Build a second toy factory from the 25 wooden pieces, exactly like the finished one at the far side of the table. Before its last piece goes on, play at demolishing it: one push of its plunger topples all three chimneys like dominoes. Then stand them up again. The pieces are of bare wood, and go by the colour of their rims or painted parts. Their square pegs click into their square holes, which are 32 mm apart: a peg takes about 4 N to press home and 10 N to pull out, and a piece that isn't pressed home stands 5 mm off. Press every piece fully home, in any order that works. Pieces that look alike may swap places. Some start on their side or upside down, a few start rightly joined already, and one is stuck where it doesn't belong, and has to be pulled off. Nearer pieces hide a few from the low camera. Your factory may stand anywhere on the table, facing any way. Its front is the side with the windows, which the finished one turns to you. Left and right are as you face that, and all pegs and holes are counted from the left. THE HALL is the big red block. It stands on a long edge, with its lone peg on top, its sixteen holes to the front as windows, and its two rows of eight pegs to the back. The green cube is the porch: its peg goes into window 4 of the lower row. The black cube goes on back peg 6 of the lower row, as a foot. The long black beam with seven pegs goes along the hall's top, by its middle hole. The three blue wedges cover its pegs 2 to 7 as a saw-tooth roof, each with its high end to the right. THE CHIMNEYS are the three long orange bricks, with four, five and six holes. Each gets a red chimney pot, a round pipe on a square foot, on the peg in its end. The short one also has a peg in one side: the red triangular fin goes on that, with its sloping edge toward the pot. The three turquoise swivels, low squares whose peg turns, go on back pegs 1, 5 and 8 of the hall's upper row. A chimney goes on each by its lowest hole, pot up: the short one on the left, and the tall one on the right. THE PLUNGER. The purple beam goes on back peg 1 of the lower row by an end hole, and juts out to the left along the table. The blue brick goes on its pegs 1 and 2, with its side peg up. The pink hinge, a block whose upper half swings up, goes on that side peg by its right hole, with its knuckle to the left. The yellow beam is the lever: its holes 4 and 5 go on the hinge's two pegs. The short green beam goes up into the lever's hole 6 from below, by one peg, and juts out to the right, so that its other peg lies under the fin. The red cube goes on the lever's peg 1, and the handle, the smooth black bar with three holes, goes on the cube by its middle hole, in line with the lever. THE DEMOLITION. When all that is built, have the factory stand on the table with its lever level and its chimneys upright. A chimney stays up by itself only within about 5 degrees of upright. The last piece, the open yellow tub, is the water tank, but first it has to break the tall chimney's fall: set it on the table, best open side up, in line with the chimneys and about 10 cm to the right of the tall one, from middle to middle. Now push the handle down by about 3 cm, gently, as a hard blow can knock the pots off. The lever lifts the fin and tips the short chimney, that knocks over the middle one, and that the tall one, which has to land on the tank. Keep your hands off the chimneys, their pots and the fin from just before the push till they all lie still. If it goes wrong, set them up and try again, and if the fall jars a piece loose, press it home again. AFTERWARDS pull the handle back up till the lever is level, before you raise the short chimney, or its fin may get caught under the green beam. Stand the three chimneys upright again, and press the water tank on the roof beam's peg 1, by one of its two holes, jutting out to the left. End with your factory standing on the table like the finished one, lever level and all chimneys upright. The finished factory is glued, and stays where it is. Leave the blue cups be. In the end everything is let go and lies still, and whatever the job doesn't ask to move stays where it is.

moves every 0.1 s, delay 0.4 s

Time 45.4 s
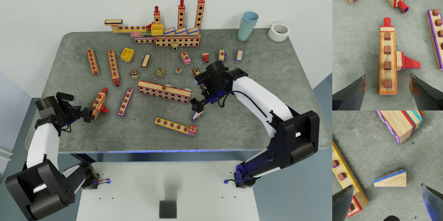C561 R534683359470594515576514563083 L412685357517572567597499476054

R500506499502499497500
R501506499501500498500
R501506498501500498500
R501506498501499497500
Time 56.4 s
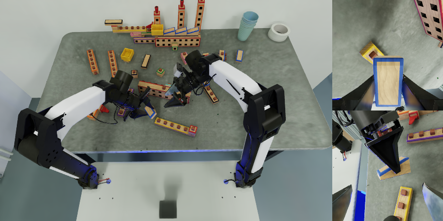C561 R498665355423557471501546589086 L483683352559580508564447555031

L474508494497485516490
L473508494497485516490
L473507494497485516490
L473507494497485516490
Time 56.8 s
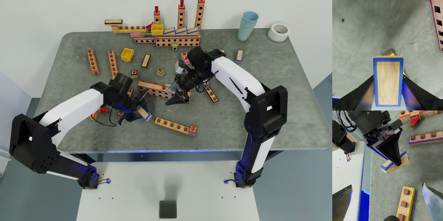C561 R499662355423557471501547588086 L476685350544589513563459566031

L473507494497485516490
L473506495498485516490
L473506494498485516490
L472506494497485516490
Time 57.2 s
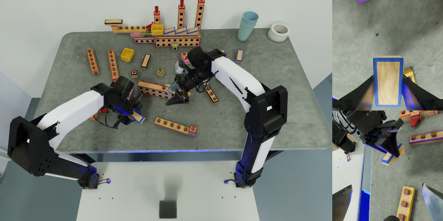C561 R499662355423557471501547588086 L468688348526595515558472577031

L472507494497484516490
L474508494497485516490
L481505495498490511490
L486507496499493508490
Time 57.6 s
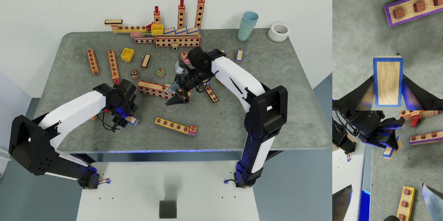C561 R499662355423557470501547588086 L459691346503599515546486587031

L490509497500495506490
L490511497499496506490
L492508498500497505490
L492507499500497504490
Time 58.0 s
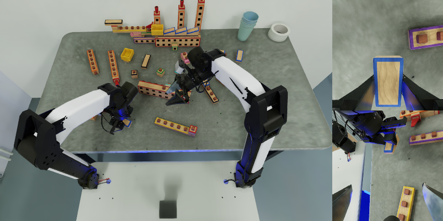C561 R499662355423557470501547588086 L452694345486598511535495594031

L492507499500497504490
L492507498499497504490
L492506498499497505490
L493504498500497504490
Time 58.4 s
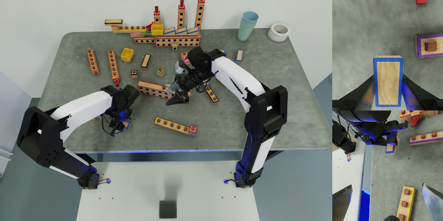C561 R499662355423557470501547588086 L450697344481598509531497595031

L495502499500498503490
L496500499
L496499499
L497499499
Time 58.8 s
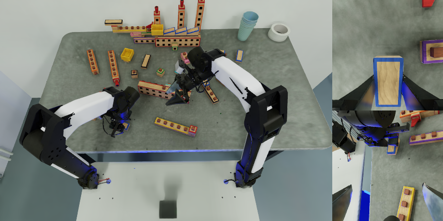C561 R499662355423557470501547588086 L448700344478597508528499596031

L496499499
L497499499
L498499499
hold
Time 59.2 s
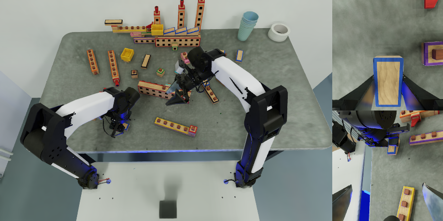C561 R499662355423557470501547588086 L448700344477597508528499596031

hold
hold
hold
L500504499
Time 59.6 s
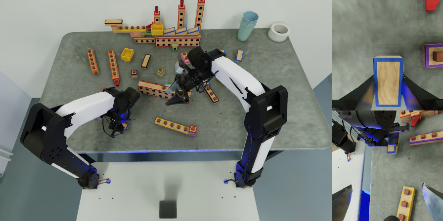C561 R499662355423557470501547588086 L447700344476597508527499596031

L500507499
L501509499501500501490
L501509499
L501509499
L501509499500499500490
L501508500
L501505500
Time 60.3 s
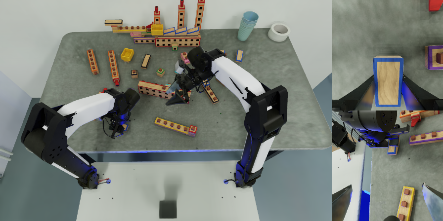C561 R499662355423557470501547588086 L447702343475597508527499596031

L501503500
L501502500
L501502500
L501502500
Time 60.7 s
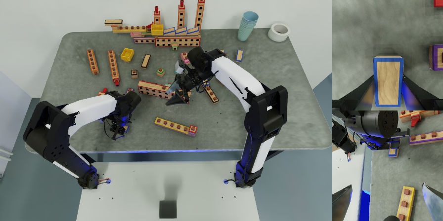C561 R499662355423557470501547588086 L447705343475596508526499596031

L501502500
hold
hold
hold
L500501499500500500524
L500501499500500500524
L500501499500500500520
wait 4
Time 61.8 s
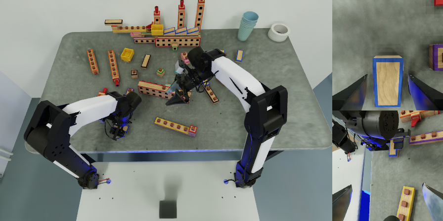C561 R499662355423557470501547588086 L447705343475596508526499596052

L504484502499500499500
L509468504499500497500
L519465516498500491510
L525470524495500487510
L526482529494500485506
L524489528494501486500
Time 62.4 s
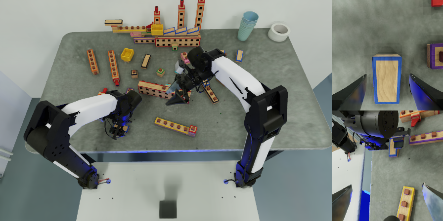C561 R499662355423557470501547588086 L448702344475597508526499597053

L522493526495501487500
L523493527496502486500
L524493528495501486500
L523494527495501486500
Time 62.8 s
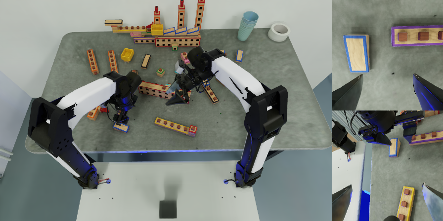C561 R499662355423557470501547588086 L457691354491599505524498597063

L523494527496501486500
L524493527496501486500
L524493527496501486500
L524495527495501486500
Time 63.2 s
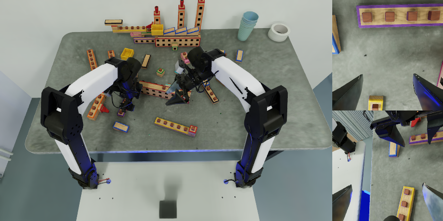C561 R499662355423557470501547588086 L465689365508600500524498597063

L523495526495501486500
L521496524496501487500
L515497515497501491500
L513500512498501493500
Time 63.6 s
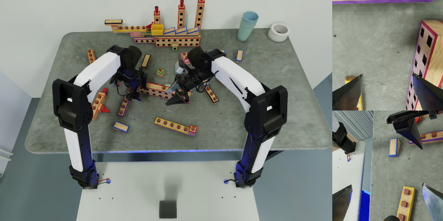C561 R499662355423557470501547588086 L474686377525597496523498597063

L513502511498501494500
L512504511498501494500
L510503508498501495500
L508503507498501495500
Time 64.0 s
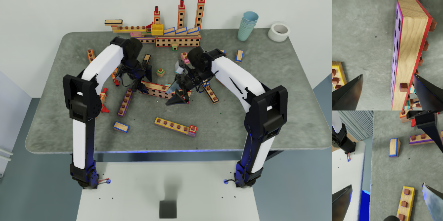C561 R499662355423557470501547588086 L480684385538592493523498597063

L507502506499501496500
L507503506499501496500
L507502506499501496500
L507503506499501496500
